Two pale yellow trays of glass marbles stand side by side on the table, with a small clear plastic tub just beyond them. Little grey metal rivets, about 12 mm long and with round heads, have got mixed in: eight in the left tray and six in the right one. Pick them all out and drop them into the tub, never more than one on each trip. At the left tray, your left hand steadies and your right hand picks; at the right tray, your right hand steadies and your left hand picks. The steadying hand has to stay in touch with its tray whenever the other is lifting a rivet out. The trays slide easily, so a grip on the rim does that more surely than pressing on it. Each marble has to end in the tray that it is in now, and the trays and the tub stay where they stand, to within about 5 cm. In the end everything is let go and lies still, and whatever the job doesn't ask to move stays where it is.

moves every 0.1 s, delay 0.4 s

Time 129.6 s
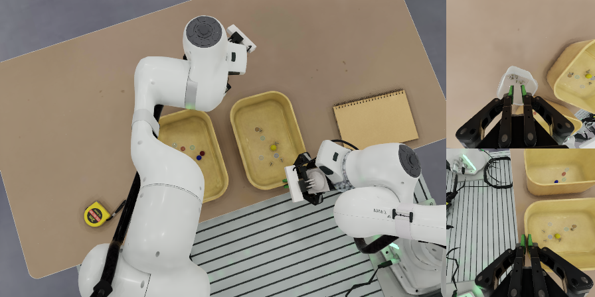C582 R546799271442581493473489596005e661679232 L497798337500600500569500428016e473705222

L522495480500463500500
L522497482500463500500
L523499481500463500500
L522499481501463500500
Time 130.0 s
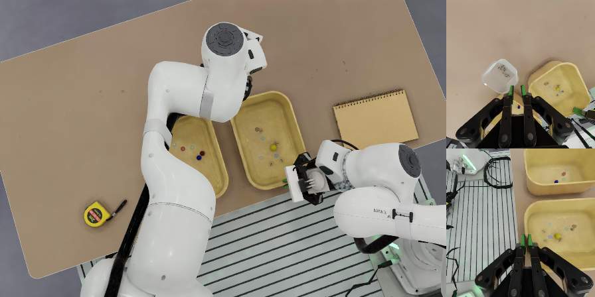C582 R546799271442581493473489596005e661679232 L509789327500600499596500472016e476700214

L521500483501463500500
L522501482500463500500
L521503482500463500500
L522503482500463500500
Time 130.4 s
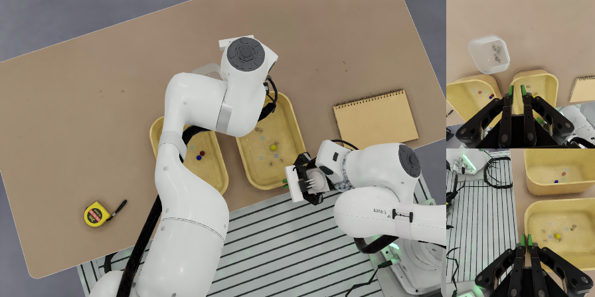C582 R546799271442581493473489596005e661679232 L517788321500600499598500521016e479698210

L524505480501463500500
L524506481501463500500
L526511479501463500500
L527513477500463500500
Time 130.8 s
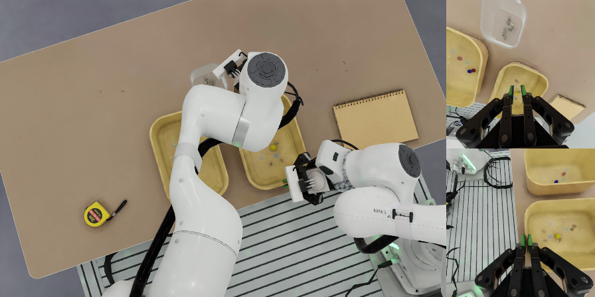C582 R546799271442581493473489596005e661679232 L526788313500600499572501570016e482696205

L525520479500472500500
L522524484501480500500
L512524492501490499500
L506520496
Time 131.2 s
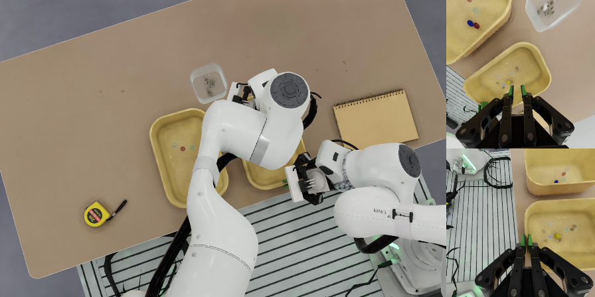C582 R546799271442581493473489596005e661679232 L536791304500600500524501597016e485696200

L501509500
L501503501
hold
hold
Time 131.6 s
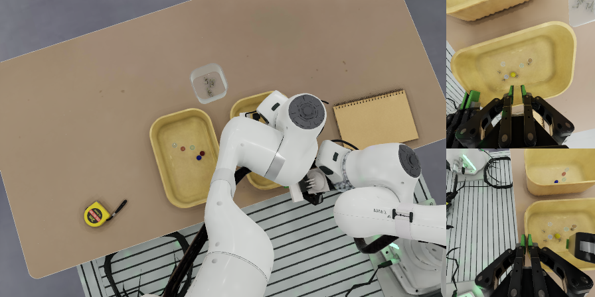C582 R546799271442581493473489596005e661679232 L544800298499600500500500600016e489697198

hold
hold
L500512501
L499524501
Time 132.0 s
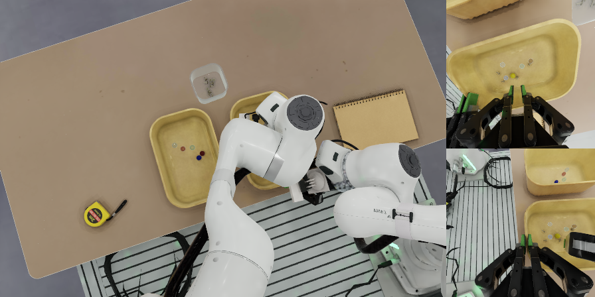C582 R546799271442581493473489596005e661679232 L544801298500600500500500600016e490697198

L499528501
L500521501
L498508500
L494504500
L496502500
L499501500
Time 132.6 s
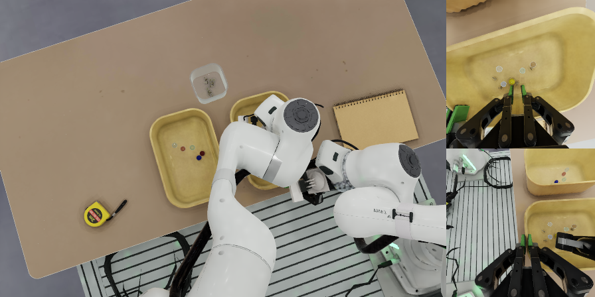C582 R546799271442581493473489596005e661679232 L543810298500600500500500600016e491699200

L501502500
L500503500
L500503500
hold
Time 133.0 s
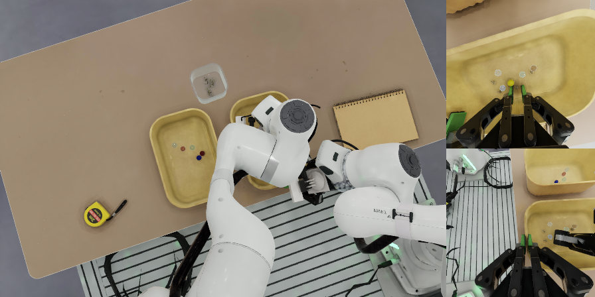C582 R546799271442581493473489596005e661679232 L542812298500600500500500600016e492700200

hold
hold
L500500500500500500484
L500500500500500500484
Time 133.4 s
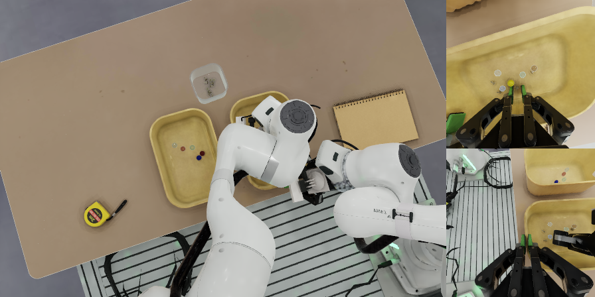C582 R546799271442581493473489596005e661679232 L542812298500600500500500600016e492700200

L500500500500500500486
L500500499500500500494
L499490500500500500494
L498480501500500500494
L490465507
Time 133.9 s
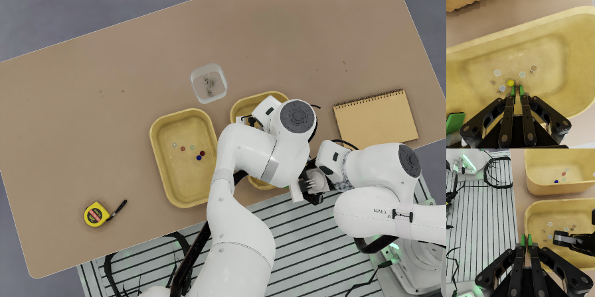C582 R546799271442581493473489596005e661679232 L542812298500600500500500600007e492700200

L483458513
L471460524500504501494
L463465530500508501494
L455476537499514501494
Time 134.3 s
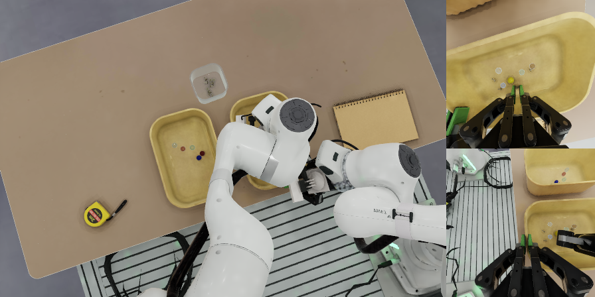C582 R546799271442581493473489596005e661679232 L542807299501600500500500600007e490698200

L455483537499520501494
L455493539500523501494
L455499540500524500494
L457505538500523500494
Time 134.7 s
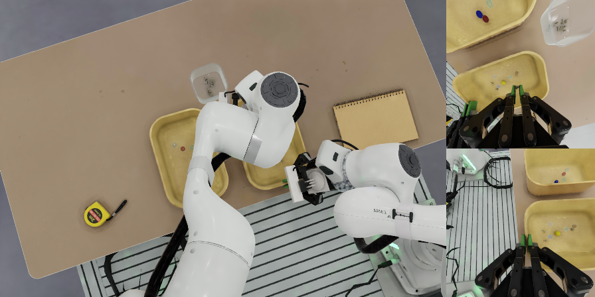C582 R546799271442581493473489596005e661679232 L529793309500600500509500600007e484696202

L460509537499521500494
L470515529500516500494
L476518523500512500494
L487517513500508500494
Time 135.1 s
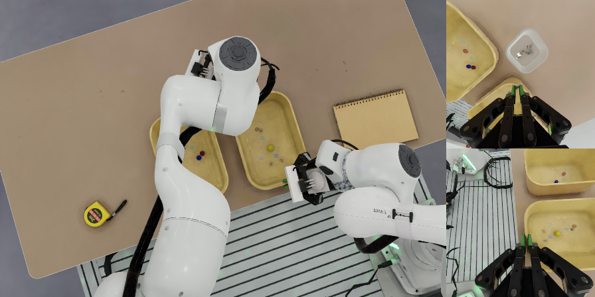C582 R546799271442581493473489596005e661679232 L510790325500600500541500591007e479700211

L494516508500505500494
L499508504
L499502502
L499497500
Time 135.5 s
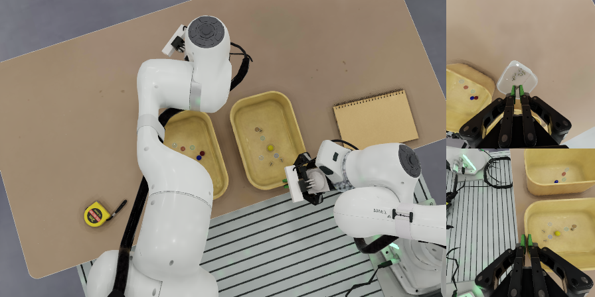C582 R546799271442581493473489596005e661679232 L497797336500600500560500580007e476706220

L500498500
hold
hold
hold
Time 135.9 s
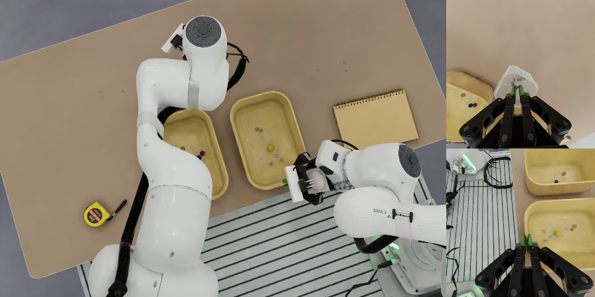C582 R546799271442581493473489596005e661679232 L496801338500600500563500578007e476708222

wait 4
L499498500500499500514
L500498500500499500510
L502489497500501500510
L505482495
L516474484500508500500
L524474475500513501500
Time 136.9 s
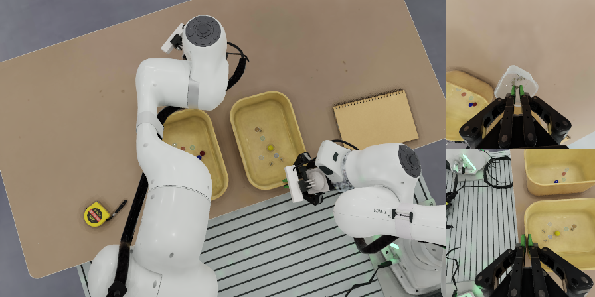C582 R546799271442581493473489596005e661679232 L496800338500600500563500578011e476708222

L536482464500520500500
L539489460500524500500
L541500458500525500500
L540505459501525500500
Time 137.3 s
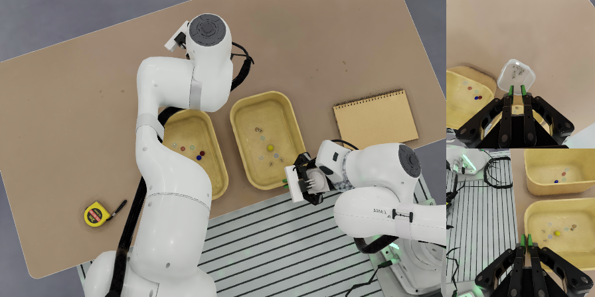C582 R546799271442581493473489596005e661679232 L502791332500600500571500571016e476703217

L537514463501522500500
L531519468501518500500
L522524477500512500500
L516525484500507499500
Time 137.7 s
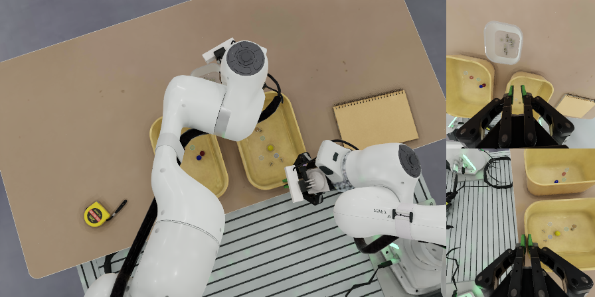C582 R546799271442581493473489596005e661679232 L518788317500600499589501545016e476696208

L507522493500503499500
L504519497
L502510500
L501503500
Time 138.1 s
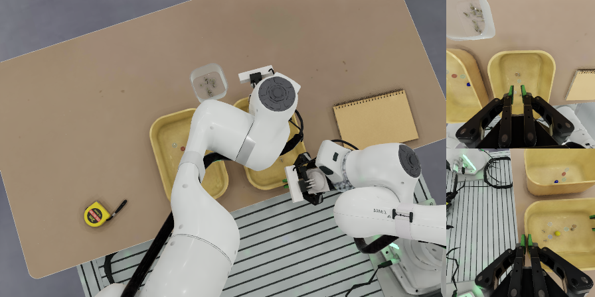C582 R546799271442581493473489596005e661679232 L530796305499600499597501523016e478693203

hold
hold
hold
hold
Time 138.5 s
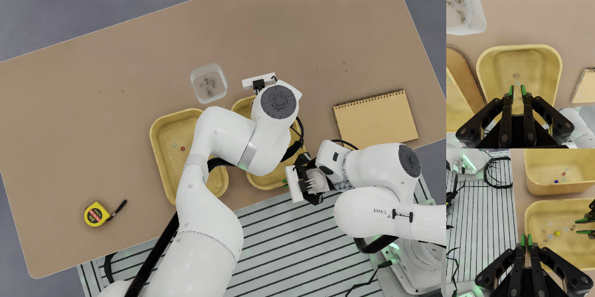C582 R546799271442581493473489596005e661679232 L531802303500600500598500521016e479694204

L501512501
L502524501
L502528502
L502522501
L500508505
L498504508
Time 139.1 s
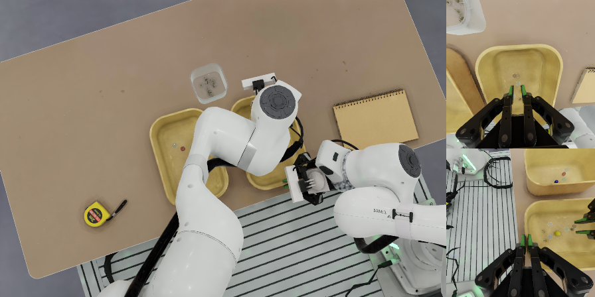C582 R546799271442581493473489596005e661679232 L531804303500600499598500521016e479694204

L498502511
L499501510
L501501505
L501502501
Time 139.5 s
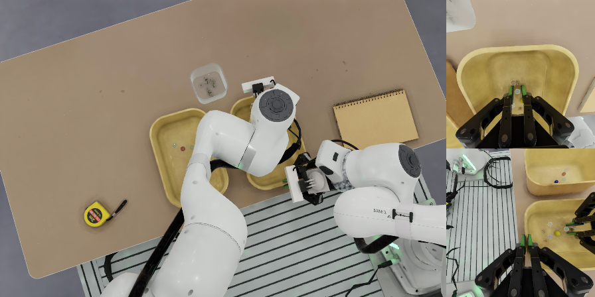C582 R546799271442581493473489596005e661679232 L531811304500600500598500521016e481697207

L501504499
L501504500
L501503501
hold
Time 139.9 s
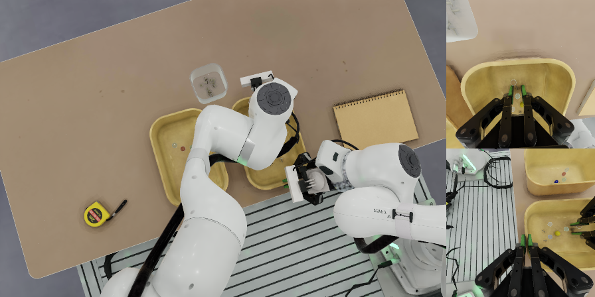C582 R546799271442581493473489596005e661679232 L530812307500600500598500521016e482699209

hold
hold
L500501500500500500484
L500500500500500500484
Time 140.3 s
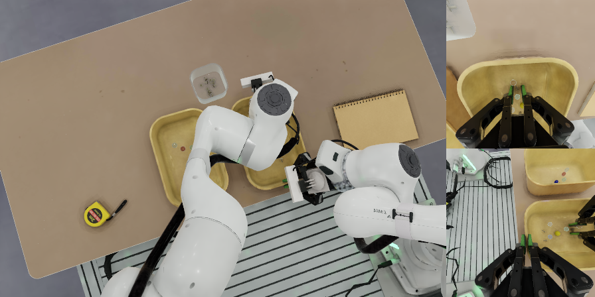C582 R546799271442581493473489596005e661679232 L531812307500600499598500521016e482699209

L500500500500500500485
L500500500500500500493
L500490500500500500493
L499481501500500500493
L492465506
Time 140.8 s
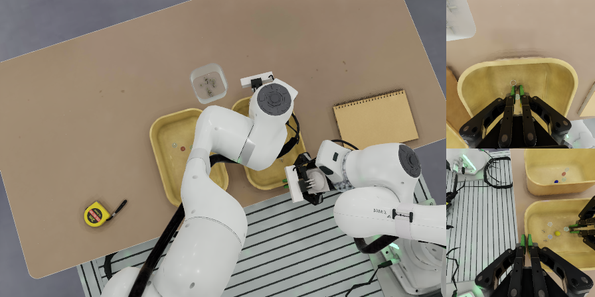C582 R546799271442581493473489596005e661679232 L531812307500600500598500521007e482699209

L484458511
L471459522
L464465528
L456478536
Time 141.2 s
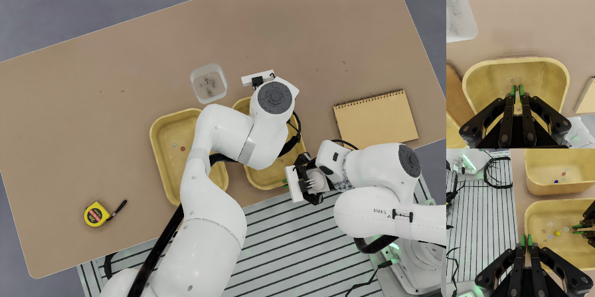C582 R546799271442581493473489596005e661679232 L531808308501600500598499521007e481698208

L456487538
L459500537
L462506534
L469512527
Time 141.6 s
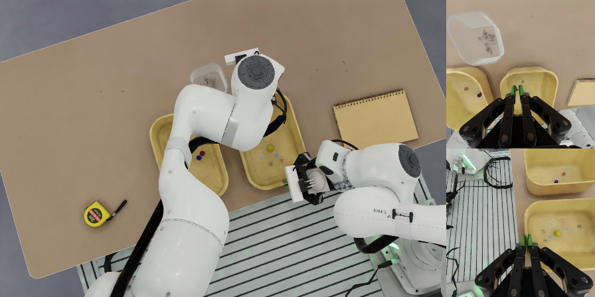C582 R546799271442581493473489596005e661679232 L516792320500600500598500521007e475697211

L475515522
L487516512
L493515507
L498507502
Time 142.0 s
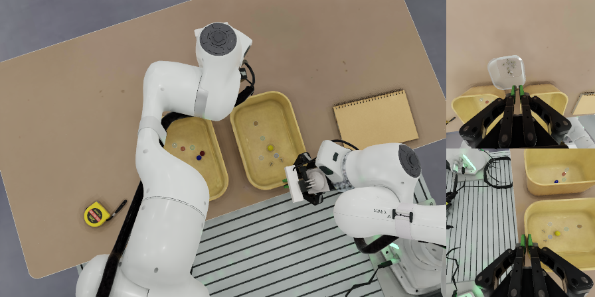C582 R546799271442581493473489596005e661679232 L502794333500600500598500521007e473702218

hold
L499496500
L499497499
L499498499
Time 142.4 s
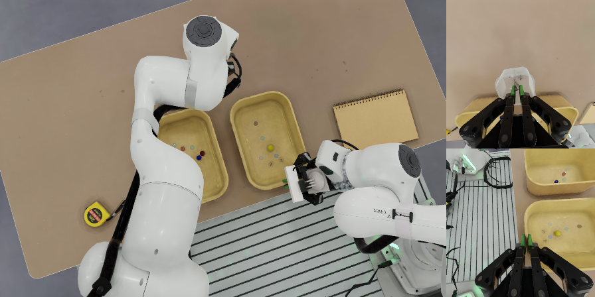C582 R546799271442581493473489596005e661679232 L496801338500600499598500521007e472707223

L500498499
hold
hold
hold
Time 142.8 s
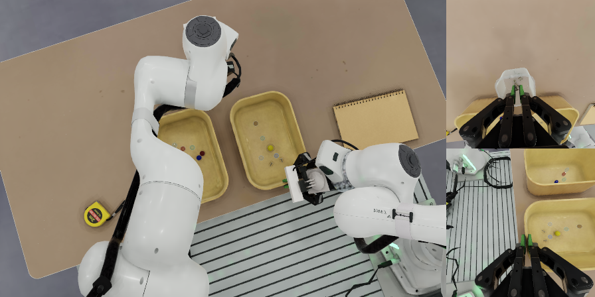C582 R546799271442581493473489596005e661679232 L496801338500600500598500521007e472707223

hold
L499499500500500501514
L500498500500500500509
L505488495500500500509
L510480491499499500500
L524476476496496499500
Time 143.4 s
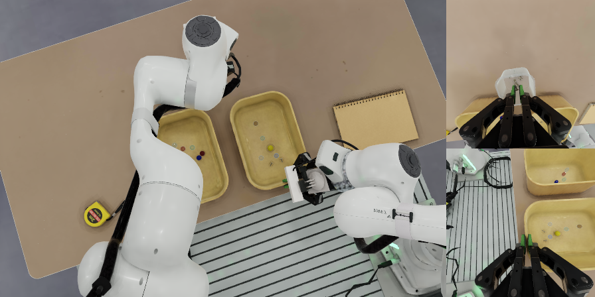C582 R546799271442581493473489596005e661679232 L496800338500600499598500521007e472707223

L535479465493494499500
L545487456490491497500
L547491453488489496500
L547500452487489495500
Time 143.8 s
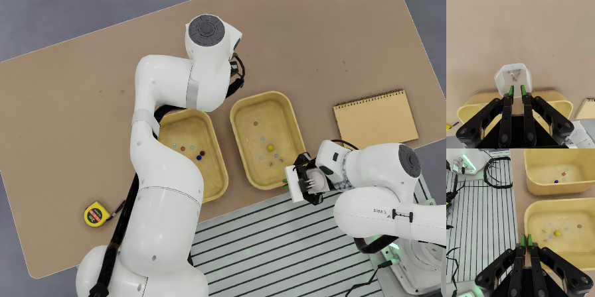C582 R546799271442581493473489596005e661679232 L499795334501600498597500523016e472704221

L548503453488489495500
L547509454490489495500
L543513456491491495500
L534518464494494496500
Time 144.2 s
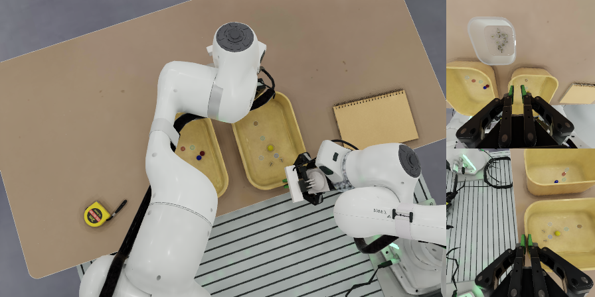C582 R546799271442581493473489596005e661679232 L517789316506598483594500535016e474701216

L527521473496496497500
L516519484499497498500
L510517489
L504509496
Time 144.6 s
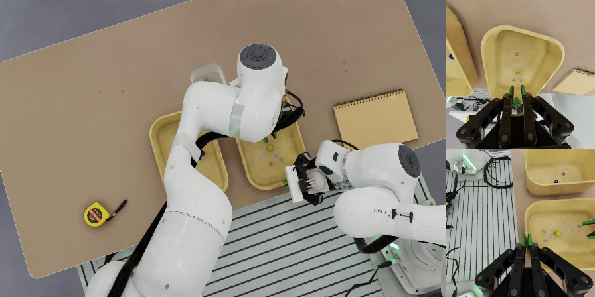C582 R546799271442581493473489596005e661679232 L538794295516594469588501548016e477699212

L502502499
L500498502
hold
hold
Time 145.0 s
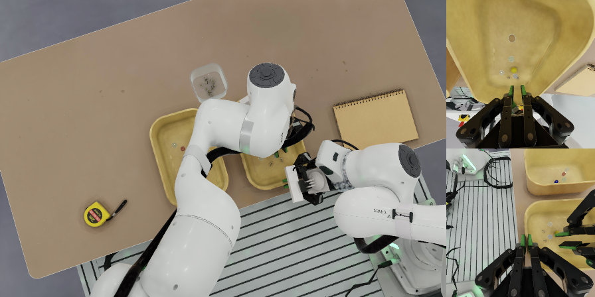C582 R546799271442581493473489596005e661679232 L542801290518593469586500550016e478698211

hold
L503511498
L504522495
L506527494
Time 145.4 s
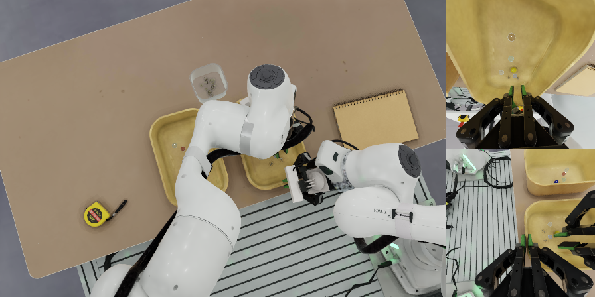C582 R546799271442581493473489596005e661679232 L542801290518593469586500550016e478698210

L505522494
L503512496
L502510498
L501508500
L501502501
